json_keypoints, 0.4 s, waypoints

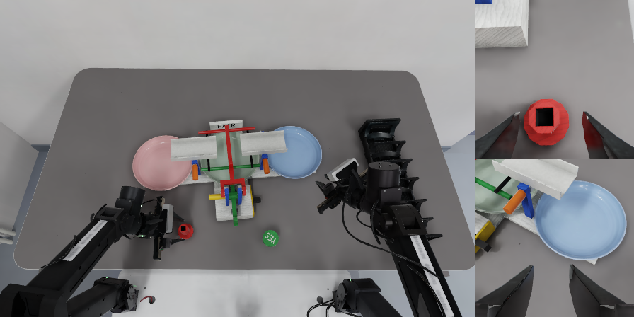R 287 -229 191, 57 41 -71, 58 -81 0, 30. L 183 163 52, 4 -65 -76, -100 -7 0, 50. Camera 16 7 896, 43 -1 -90, 1 -100 1
{"right": {"points": [218.3, -277.7, 276.1, 272.6, -208.3, 190.9, 301.7, -248.9, 191.0]}, "left": {"points": [178.0, 240.8, 143.0, 147.6, 160.3, 52.3, 217.9, 164.9, 52.0]}}

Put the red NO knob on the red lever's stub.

{"right": {"points": [218.3, -277.7, 276.1, 272.5, -208.1, 190.9, 301.8, -249.1, 191.0]}, "left": {"points": [180.9, 234.0, 133.5, 178.2, 155.8, 42.0, 198.1, 157.5, 42.1]}}
